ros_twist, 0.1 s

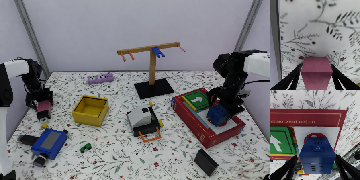R 313 -330 120, 2 2 -100, -89 -45 -2, 88. L 442 482 14, -2 -1 -100, 36 -93 1, 75. Camera -166 0 647, 76 2 -65, 1 -100 -1

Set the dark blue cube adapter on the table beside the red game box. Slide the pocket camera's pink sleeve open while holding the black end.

right_twist: {linear: {x: 0.000, y: 0.000, z: 0.000}, angular: {x: -0.01, y: 0.03, z: 0.01}}
right_gripper: {position: 0.087}
left_twist: {linear: {x: 0.000, y: 0.000, z: 0.000}, angular: {x: 0.00, y: 0.00, z: 0.00}}
left_gripper: {position: 0.074}
